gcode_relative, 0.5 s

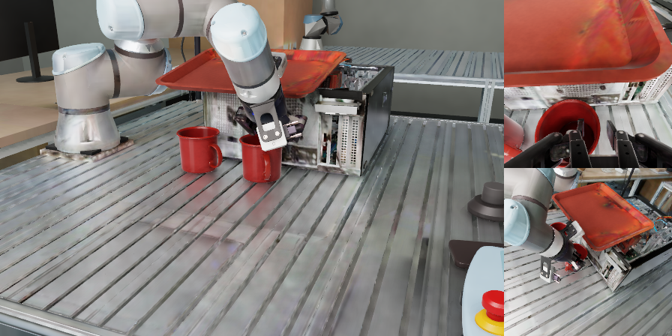R 496 -25 78, -1 66 -75, 100 -4 -4, 37. Camera 796 -886 352, -36 87 -34, 92 38 0

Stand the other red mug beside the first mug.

G91 G1 X-0.1 Y-30.4 Z35.5 A-0.2 B0.0 C0.0 S36.1
